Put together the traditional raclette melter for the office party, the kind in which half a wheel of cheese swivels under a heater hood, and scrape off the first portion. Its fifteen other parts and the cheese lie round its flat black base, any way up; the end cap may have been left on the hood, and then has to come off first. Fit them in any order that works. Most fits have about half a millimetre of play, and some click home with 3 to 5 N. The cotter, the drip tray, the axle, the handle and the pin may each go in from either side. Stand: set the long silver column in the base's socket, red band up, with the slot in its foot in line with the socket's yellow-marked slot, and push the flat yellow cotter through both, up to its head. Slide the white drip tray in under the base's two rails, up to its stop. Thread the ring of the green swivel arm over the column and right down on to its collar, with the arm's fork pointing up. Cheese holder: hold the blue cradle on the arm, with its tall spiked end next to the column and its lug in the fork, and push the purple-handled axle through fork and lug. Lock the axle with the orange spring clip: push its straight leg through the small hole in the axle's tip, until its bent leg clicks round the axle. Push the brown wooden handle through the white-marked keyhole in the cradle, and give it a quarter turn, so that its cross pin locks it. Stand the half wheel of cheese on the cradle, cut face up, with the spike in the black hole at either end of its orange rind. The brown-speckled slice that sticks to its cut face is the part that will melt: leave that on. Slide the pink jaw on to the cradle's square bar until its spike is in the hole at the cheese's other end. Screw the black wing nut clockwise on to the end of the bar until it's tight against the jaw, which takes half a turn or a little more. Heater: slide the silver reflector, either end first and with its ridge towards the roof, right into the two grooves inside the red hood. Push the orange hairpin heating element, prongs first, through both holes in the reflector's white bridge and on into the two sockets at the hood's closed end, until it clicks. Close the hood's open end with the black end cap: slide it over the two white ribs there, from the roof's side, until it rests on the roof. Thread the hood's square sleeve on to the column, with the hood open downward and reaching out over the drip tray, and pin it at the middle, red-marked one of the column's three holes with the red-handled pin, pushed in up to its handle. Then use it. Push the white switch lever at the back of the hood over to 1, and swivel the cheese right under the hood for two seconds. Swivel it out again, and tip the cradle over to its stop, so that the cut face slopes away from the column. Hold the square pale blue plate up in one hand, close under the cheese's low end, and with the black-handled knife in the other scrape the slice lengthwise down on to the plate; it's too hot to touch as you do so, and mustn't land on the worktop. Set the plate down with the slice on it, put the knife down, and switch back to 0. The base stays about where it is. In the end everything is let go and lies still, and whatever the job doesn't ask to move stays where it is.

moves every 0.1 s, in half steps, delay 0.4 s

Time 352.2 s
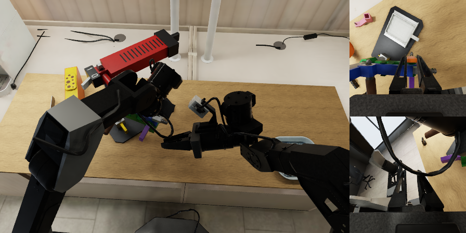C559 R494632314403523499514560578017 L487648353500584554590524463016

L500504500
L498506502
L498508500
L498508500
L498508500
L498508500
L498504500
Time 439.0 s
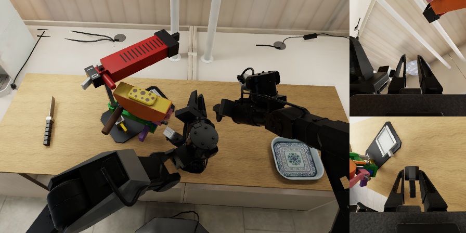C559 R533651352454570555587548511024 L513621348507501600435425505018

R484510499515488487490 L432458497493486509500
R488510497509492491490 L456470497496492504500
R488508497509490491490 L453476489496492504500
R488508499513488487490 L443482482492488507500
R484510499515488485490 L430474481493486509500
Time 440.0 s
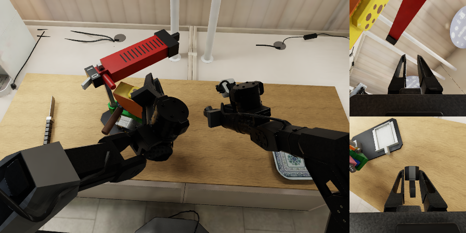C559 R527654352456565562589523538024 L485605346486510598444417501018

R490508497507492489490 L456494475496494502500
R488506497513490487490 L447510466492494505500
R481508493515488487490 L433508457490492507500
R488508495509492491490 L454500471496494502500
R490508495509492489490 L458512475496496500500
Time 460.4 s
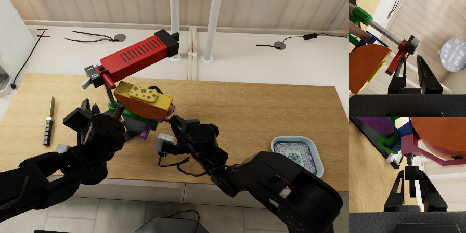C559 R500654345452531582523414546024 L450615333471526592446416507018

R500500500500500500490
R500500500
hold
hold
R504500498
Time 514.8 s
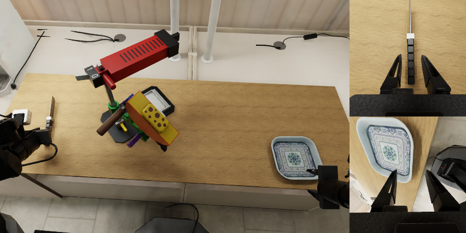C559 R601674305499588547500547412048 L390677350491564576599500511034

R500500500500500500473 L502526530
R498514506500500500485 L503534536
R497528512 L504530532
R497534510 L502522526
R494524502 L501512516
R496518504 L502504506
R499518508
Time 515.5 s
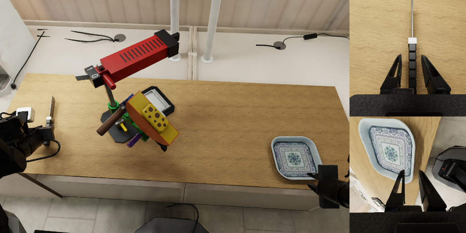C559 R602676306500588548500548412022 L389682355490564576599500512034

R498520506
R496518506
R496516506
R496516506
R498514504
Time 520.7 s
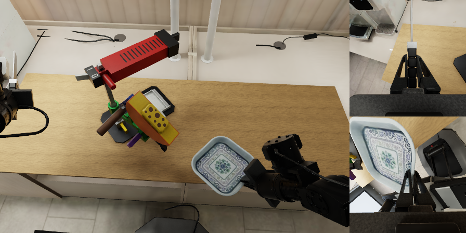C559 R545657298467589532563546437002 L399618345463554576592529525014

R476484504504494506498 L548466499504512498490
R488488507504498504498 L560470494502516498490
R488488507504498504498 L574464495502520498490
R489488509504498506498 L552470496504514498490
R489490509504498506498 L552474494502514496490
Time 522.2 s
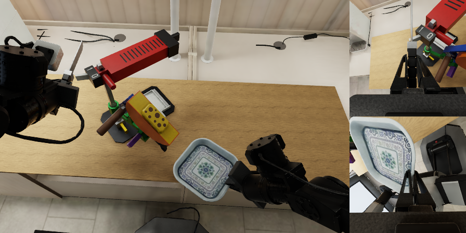C559 R535653296461587529569549446002 L440605339496560580596525486014

L549490483498516496490
L549496481496516496490
L560502472494522496490
L570502469492526497490
L564516471492526497490
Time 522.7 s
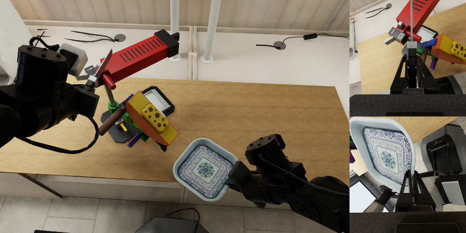C559 R535653296461587529569549446002 L456603333512564576592521468014

L555524478492524497490
L543528481492520499490
L531520488494514498490
L516520497498508498490
L504518504
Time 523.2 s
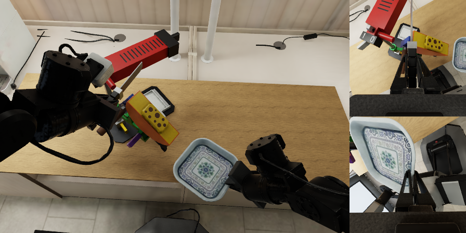C559 R535653296461587529569549446002 L469606327526569567586515451014

L498520504500504498490
L498514504
L494508506
L496506504502502498490
L498506504
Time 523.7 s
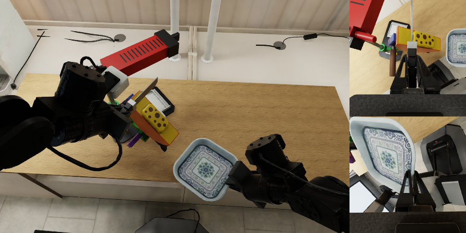C559 R535653296461587529569549446002 L474613325533572561581512442014

L496506506502502498490
L498502504
L498498504
L500494502
L500492502
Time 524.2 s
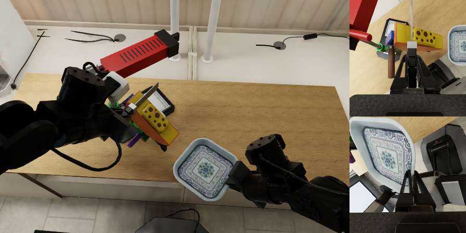C559 R535653296461587529569549446002 L473618326535573559579511440014

L500492502
L500492502
L500492502
L500496502
hold
hold
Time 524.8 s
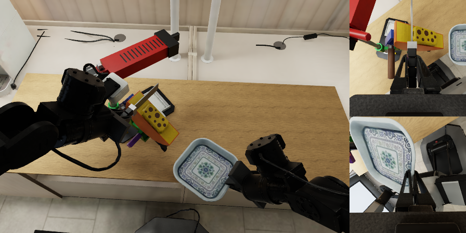C559 R535653296461587529569549446002 L473618326535572560579511440014

hold
R492500507502498500498 L498502502
R485498515504496502498 L496506502
R481498517504496504498 L494512502
R483498515 L494512502
R489500511502498502498 L496508500
R489498509 L496508500
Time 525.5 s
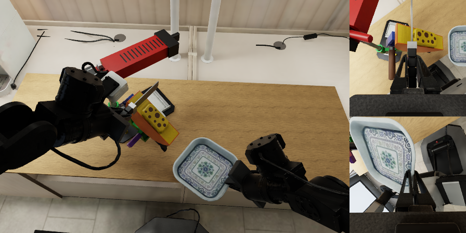C559 R535652297461587530568550447002 L473618327535571560579511440014

R489500509502498502498 L496508500
R488500507 L496508500
R488500507 L498508500500498500490
R488500507502498502498 L496508500
R492498505 L498506498
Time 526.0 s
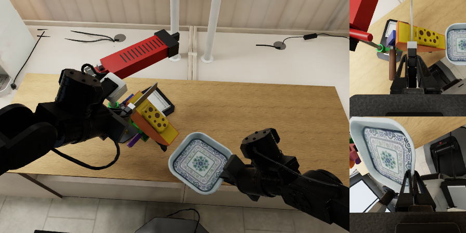C559 R531652301458585532568552448002 L472619327535572560579511440014

R496498500 L498504500
hold
hold
hold
hold
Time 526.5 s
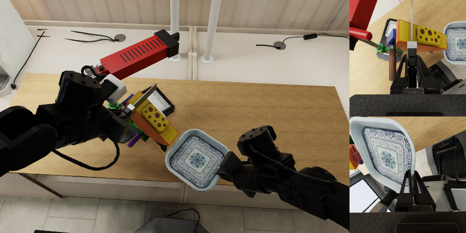C559 R530652302457584532567554449002 L472620327535571560580511440014

hold
L502506498
L506510496
L506508494
L509508491
L509508491
L509508491
L509508491
L511508491
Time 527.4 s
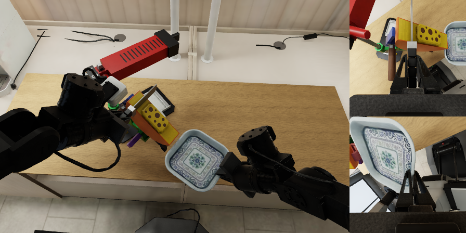C559 R530652302457584532568554449002 L472622327535571561580511441014

L509508491
L509508491
L511512491
L513512489496502500490
L513512489
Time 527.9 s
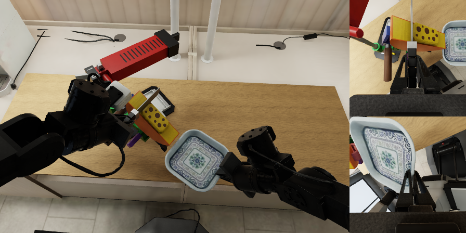C559 R530652302457584532568554449002 L474623326534571561580512442014

L513514489
L511512489
L511512489
L511514489
L509512491
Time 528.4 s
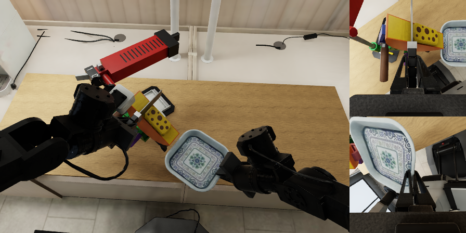C559 R530652302457584532568554449002 L476625324534571561581511442014

L509512491
L511514489
L509514489
L506512494
L502508496
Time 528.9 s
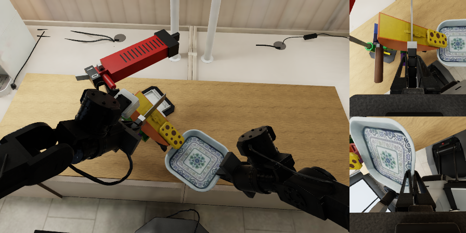C559 R530652302457584532568554449002 L478626323535571561580511441014

L500508498
L500508498
L500508498
L500508498
L500506498
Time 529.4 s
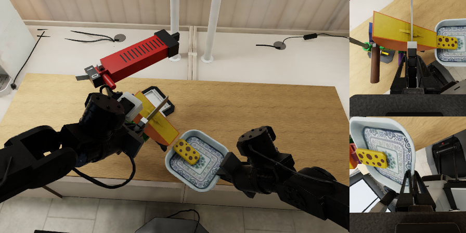C559 R530652302457585532568553449002 L479627322536571561580510441014

L498504498
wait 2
R506500498 L513494483496500502490
R512502493 L526484468490500501490
R519502487 L535488451488504499490
R523500484 L536488447492504497490
R523500486 L532500442494502496490
R521500486 L526510444494502498490
R515500491 L515508463
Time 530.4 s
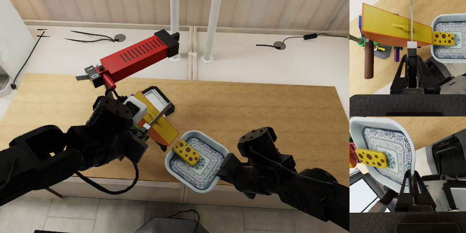C559 R530652301457584532568554450002 L482628317533576556580508441014

R514500493 L512512475496504498490
R512502493 L515514479496502496490
R511502491 L515514479496502496490
R510502493 L515512481
R508500495 L513508489498502496490
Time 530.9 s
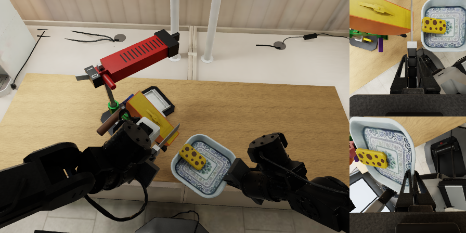C559 R534652298457584532568554450002 L487632305532580550580505440014

R508502497 L512506493
R506502498 L510506495498500496490
R506502498 L510506495
R506500498 L510504495
R506500498 L510504495500502496490
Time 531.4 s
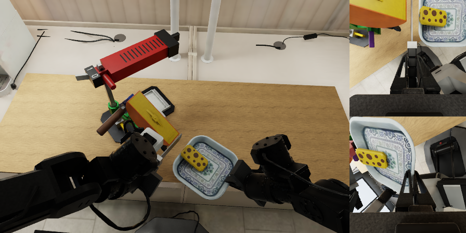C559 R535652297457584532568554450002 L488637301532582547580503440014

R504500498 L510500497
L508496499
L508492499
L508490499
L508490501
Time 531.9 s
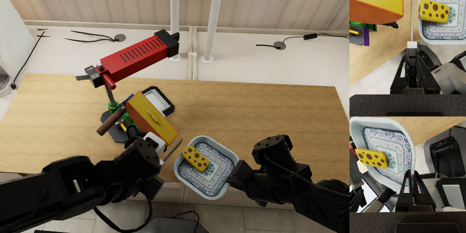C559 R536652297457584532568554450002 L489641300532583545580502440014

L506490502
L506490502
L504492500
L502494500
hold
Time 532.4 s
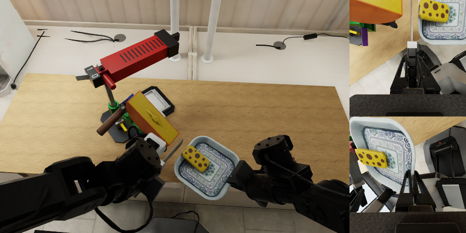C559 R536652297457584532568554450002 L490641300533583545580501440014

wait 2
L504504500
L508508497
L508510497
L508510495
L510506493
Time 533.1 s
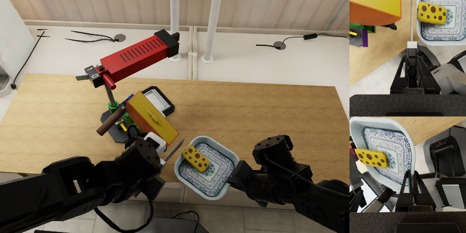C559 R536652297457584532568554450002 L490640300534582545580500440014

L510502493
L510504493
L510504493
L508504493
L504510494
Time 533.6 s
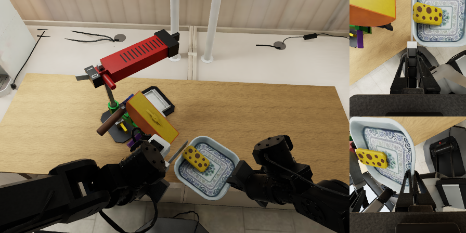C559 R536652297457584532568554450002 L493640299535582545579500439014

L502516496
L502516496
L502518496
L504516496
L502514496
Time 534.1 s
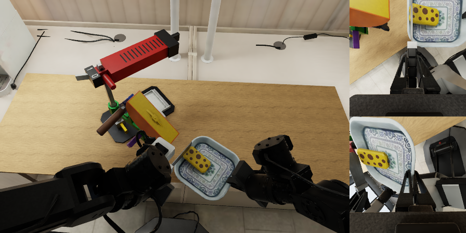C559 R536652297457584532568554450002 L495641297535582545579499439014

L504514496
L508512493
L506512494
L506508494
L508506495
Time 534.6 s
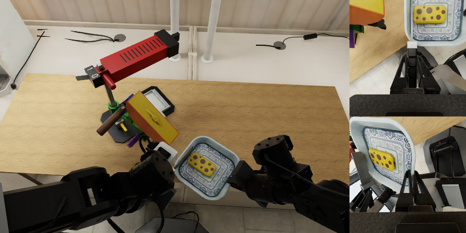C559 R536652297457584532568553449002 L496643296535582545579500439014

L508504495
L502498500
L494492504
L494492504
L494490504
